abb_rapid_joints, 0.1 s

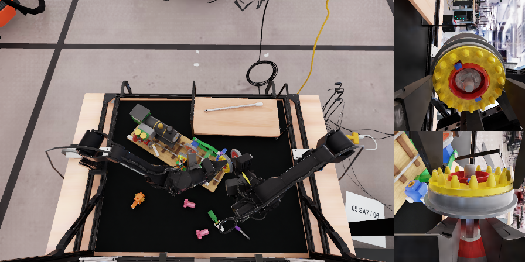R joints 33 102 75 -66 63 13, -40 -116 194, 76 46 -45, 46 10 88, 16. L joints -18 115 65 38 -45 -95, -50 -75 196, 45 -88 -14, 2 -14 99, 64. Camera -297 6 1043, 41 1 -91, 1 -100 -1
T_ROB_R: MoveAbsJ [32.9,102.3,74.8,-66.4,62.7,12.5], vmax, fine, tool0;
T_ROB_R: g_MoveTo 15.9;
T_ROB_L: MoveAbsJ [-18.3,115.2,65.2,38.4,-44.9,-95.4], vmax, fine, tool0;
T_ROB_L: g_MoveTo 64.3;

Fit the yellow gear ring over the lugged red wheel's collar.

T_ROB_R: MoveAbsJ [33.0,102.2,74.8,-65.6,62.7,12.1], vmax, fine, tool0;
T_ROB_R: g_MoveTo 0.0;
T_ROB_L: MoveAbsJ [-17.7,115.2,65.0,38.7,-43.7,-95.0], vmax, fine, tool0;
T_ROB_L: g_MoveTo 52.9;
